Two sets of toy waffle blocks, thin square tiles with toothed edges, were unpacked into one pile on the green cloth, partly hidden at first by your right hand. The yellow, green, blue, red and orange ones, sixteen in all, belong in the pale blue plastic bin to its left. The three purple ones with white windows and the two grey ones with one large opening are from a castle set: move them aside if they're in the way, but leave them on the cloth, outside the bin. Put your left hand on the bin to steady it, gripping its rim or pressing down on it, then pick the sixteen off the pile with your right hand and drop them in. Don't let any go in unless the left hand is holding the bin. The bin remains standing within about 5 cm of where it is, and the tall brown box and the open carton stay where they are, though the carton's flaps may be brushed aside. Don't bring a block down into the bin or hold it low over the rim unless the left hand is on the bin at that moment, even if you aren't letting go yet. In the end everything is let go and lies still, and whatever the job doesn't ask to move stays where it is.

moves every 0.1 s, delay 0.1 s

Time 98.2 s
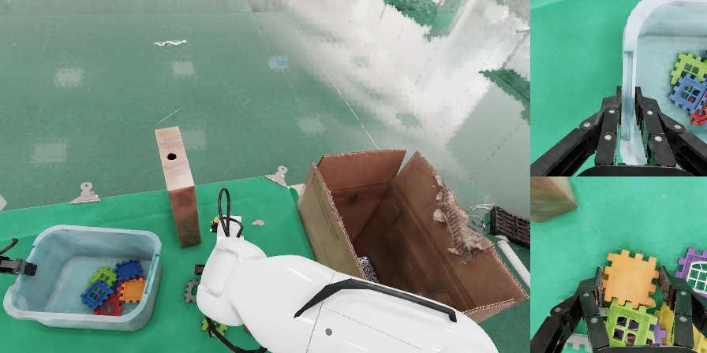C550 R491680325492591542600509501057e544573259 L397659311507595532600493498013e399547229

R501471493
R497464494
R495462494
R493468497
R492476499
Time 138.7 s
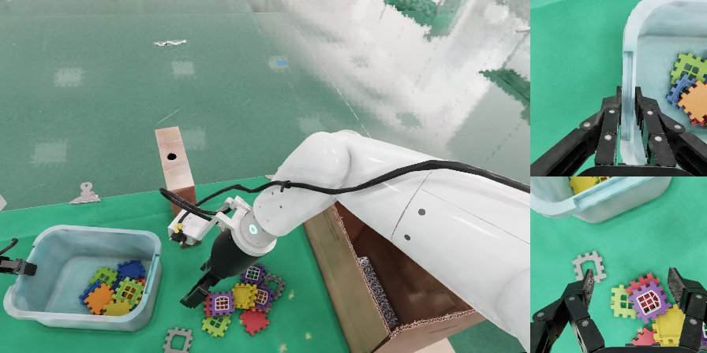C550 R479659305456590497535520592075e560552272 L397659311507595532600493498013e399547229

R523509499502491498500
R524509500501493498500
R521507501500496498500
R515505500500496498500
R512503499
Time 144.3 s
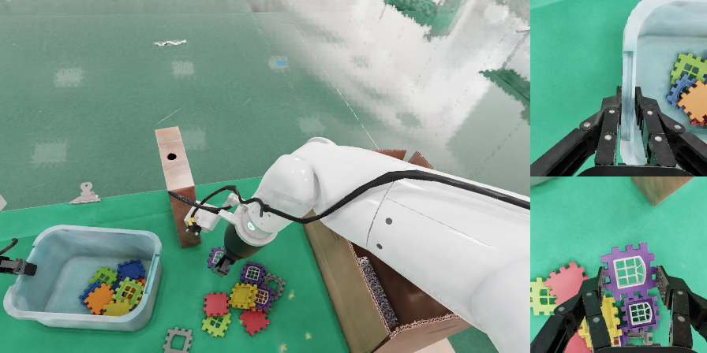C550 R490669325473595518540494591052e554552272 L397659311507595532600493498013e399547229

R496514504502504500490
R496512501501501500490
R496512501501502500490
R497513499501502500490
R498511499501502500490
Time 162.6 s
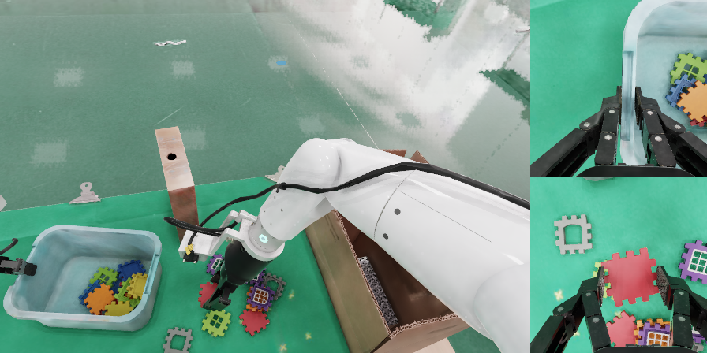C550 R485664304463593494517513598053e555553272 L397659311507595532600493498013e399547229

R498489501
R501496502
R503500501
R502500501
R502500501
R502500501
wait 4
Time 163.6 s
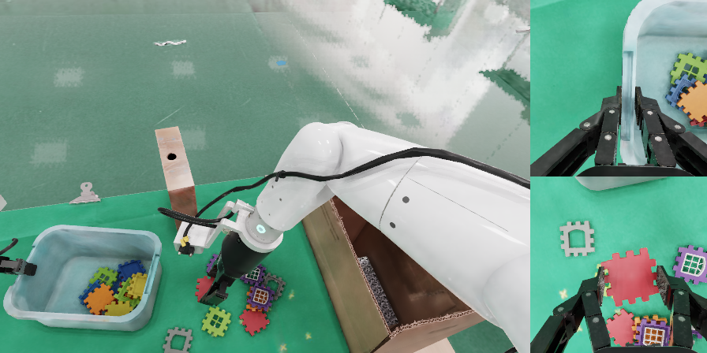C550 R485661304463593495516512598053e556549273 L397659311507595532600493498013e399547229

R492492501501500501490
R483483501503500502490
R467472502506499504490
R459467504507499505490
R452466505509499506490
R449467505510498507490
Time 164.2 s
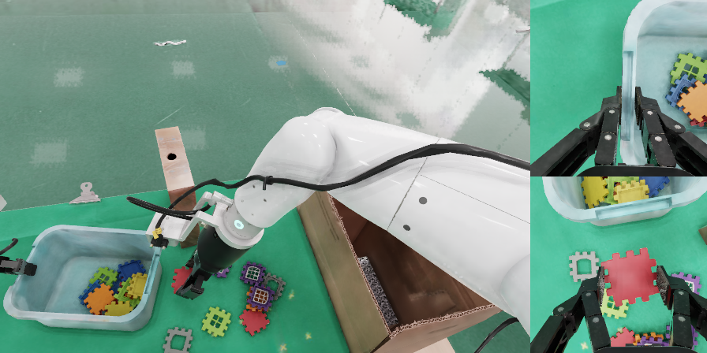C550 R472650306458591502518506598053e557547274 L397659311507595532600493498013e399547229

R452477502508497506490
R460486503507498505490
R462490501506498505490
R474494499504499503490
R475505499504499503490
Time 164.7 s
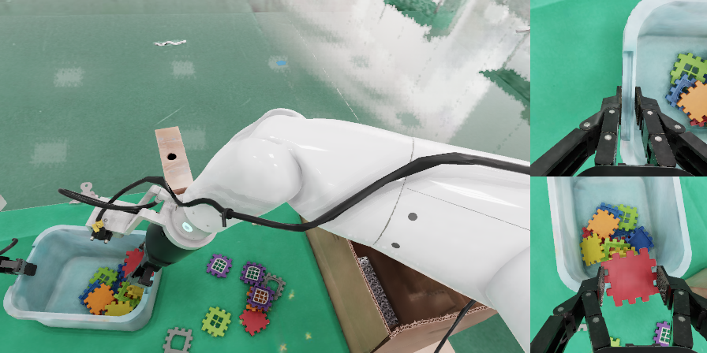C550 R451641308450586513516494599053e551546274 L397659311507595532600493498013e399547229

R469513501505499504490
R472514499503499504490
R480520499503499503490
R487525501504500503490
R490527497503499503490
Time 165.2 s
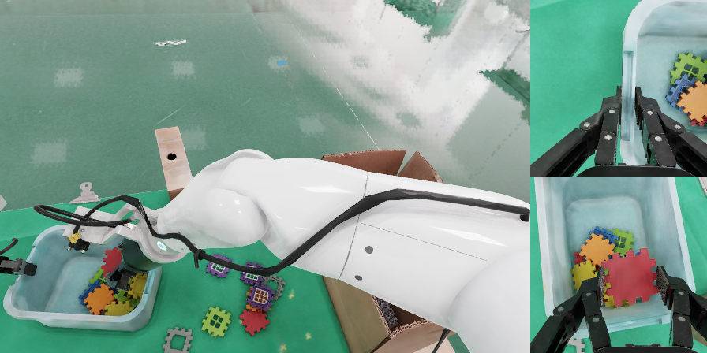C550 R441647310446582519516488598053e547552272 L397659311507595532600493498013e399547229

R491522498502499502490
R492514499
R493511497500499502490
R495510498
R498511497
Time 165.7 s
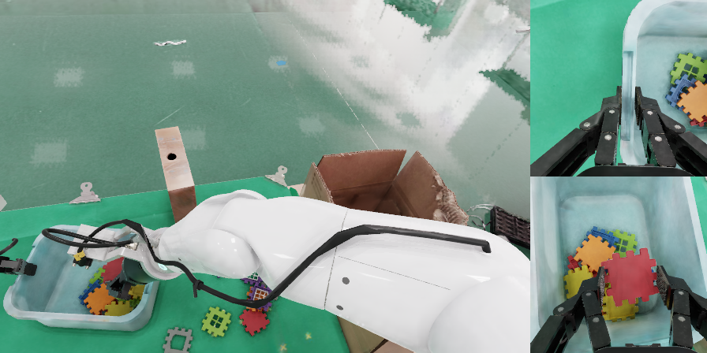C550 R439657311443580521515485598053e545559269 L397659311507595532600493498013e399547229

R496508498500501501490
R495506497
R496507497
R497507498
R496505496500499501514
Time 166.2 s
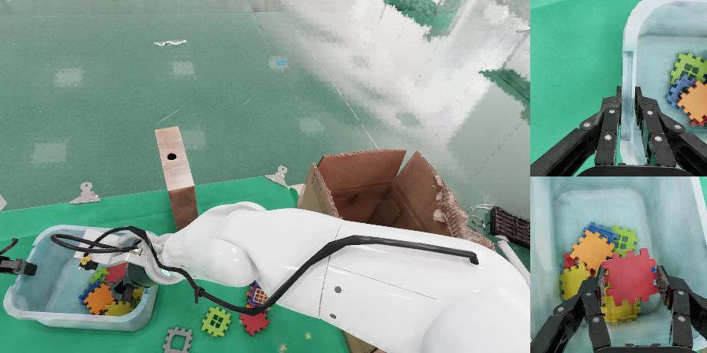C550 R439661312443579522516484597053e545562267 L397659311507595532600493498013e399547229

R496503496500499501512
R497502497500500501509
R498501497
R497500497
R498500498
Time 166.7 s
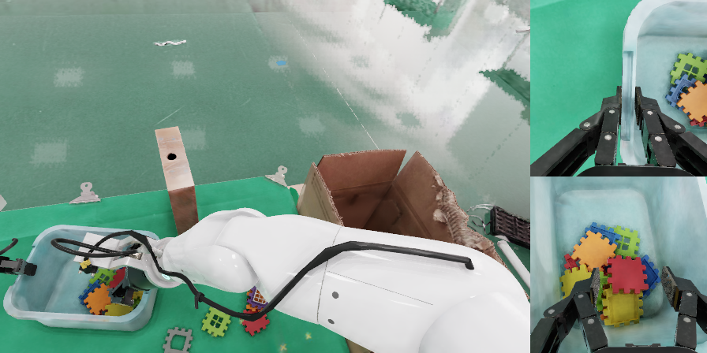C550 R438662311443579522516484597064e545563267 L397659311507595532600493498013e399547229

R498500498
R498500498
R499500498
hold
hold
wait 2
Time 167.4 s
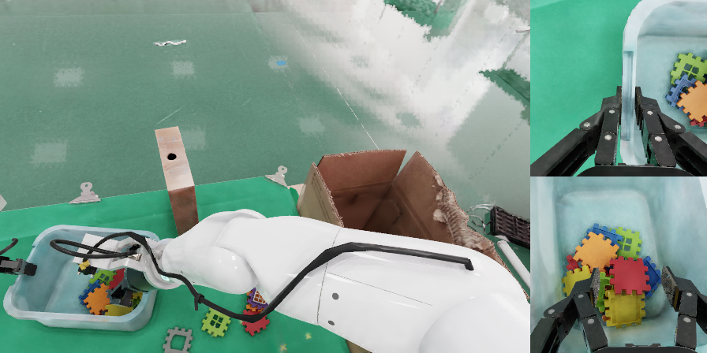C550 R438662310442579522516484597064e545562267 L397659311507595532600493498013e399547229

R507490497498501498500
R515480494497502496500
R528467495496504494500
R538461492495506491500
R539468494495506491500
R534477494495505493500
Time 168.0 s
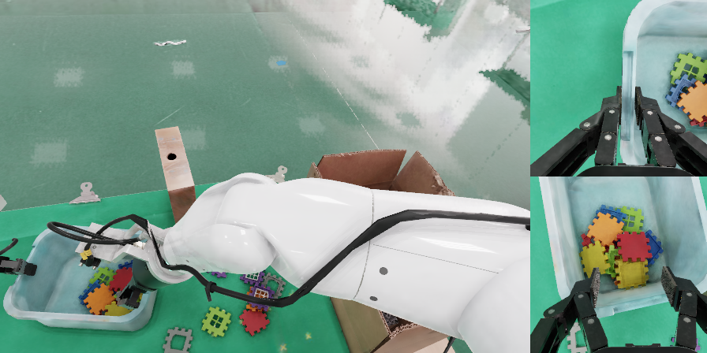C550 R451648305453586518522492597064e550552272 L397659311507595532600493498013e399547229

R535485492495505493500
R520490496497503496500
R519502497497503496500
R528512494495505494500
R534515493494506493500
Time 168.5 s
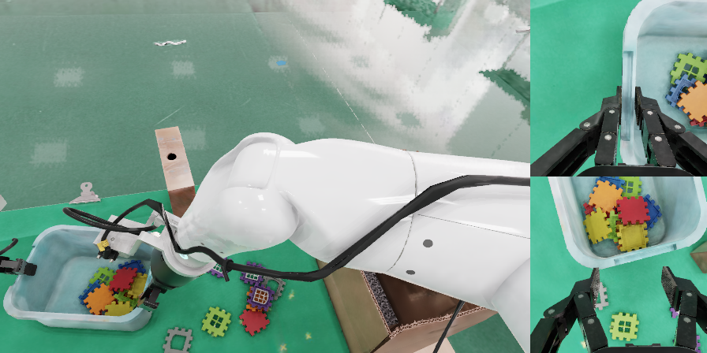C550 R464647301463592514529497596064e553545274 L397659311507595532600493498013e399547229

R530519495494506493500
R528523495495505493500
R526526492494504493500
R518519492495503495500
R518517494496503496500
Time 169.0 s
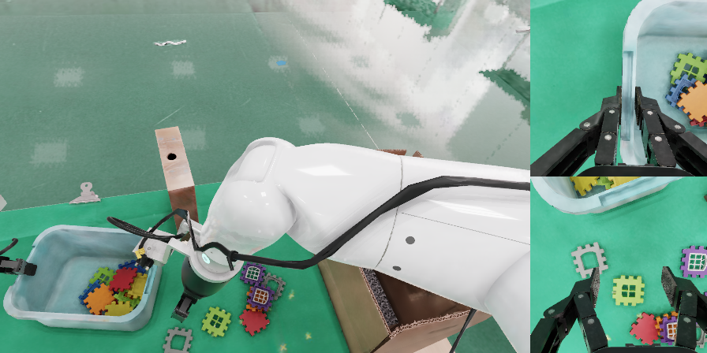C550 R477657299474596508537502593064e553547274 L397659311507595532600493498013e399547229

R520517493496503496500
R522518492497503496500
R518514494497503497500
R515511496498502497500
R512507497
